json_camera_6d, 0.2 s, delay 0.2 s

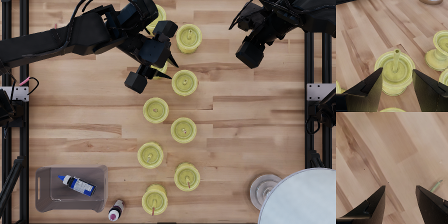R 222 -191 767, -29 11 95, 52 -81 25, 31. L 7 -107 710, 69 40 60, -48 88 -2, 30. Camera 852, 0 0 -100
{"right": {"position": [0.222, -0.191, 0.767], "rotation": [-0.802, -0.570, -0.179, 0.522, -0.815, 0.253], "gripper": 0.031}, "left": {"position": [0.007, -0.107, 0.710], "rotation": [0.536, 0.276, -0.798, -0.483, 0.876, -0.021], "gripper": 0.030}}

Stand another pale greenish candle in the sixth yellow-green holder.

{"right": {"position": [0.234, -0.198, 0.774], "rotation": [-0.731, -0.675, -0.102, 0.646, -0.732, 0.217], "gripper": 0.032}, "left": {"position": [0.007, -0.107, 0.710], "rotation": [0.536, 0.277, -0.798, -0.483, 0.876, -0.021], "gripper": 0.030}}
